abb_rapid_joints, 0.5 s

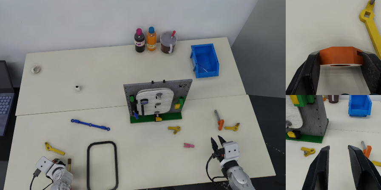R joints 22 -53 -42 -40 71 42 0, 272 -263 179, 93 15 -33, 16 -99 -1, 24. L joints -11 38 35 5 -60 57 46, 253 439 23, 42 57 -70, 81 -59 1, 47. Camera 79 22 1017, 44 -2 -90, -8 -100 -2
T_ROB_R: MoveAbsJ [22.3,-53.3,-42.1,-40.4,71.5,42.5,0.1], vmax, fine, tool0;
T_ROB_R: g_MoveTo 24.1;
T_ROB_L: MoveAbsJ [-11.2,37.6,35.0,4.7,-59.9,56.9,45.6], vmax, fine, tool0;
T_ROB_L: g_MoveTo 47.0;

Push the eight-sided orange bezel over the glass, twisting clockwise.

T_ROB_R: MoveAbsJ [23.3,-40.2,-26.6,-46.5,49.5,28.7,7.0], vmax, fine, tool0;
T_ROB_R: g_MoveTo 31.0;
T_ROB_L: MoveAbsJ [-11.7,39.3,40.1,-2.7,-68.6,66.9,52.8], vmax, fine, tool0;
T_ROB_L: g_MoveTo 34.0;
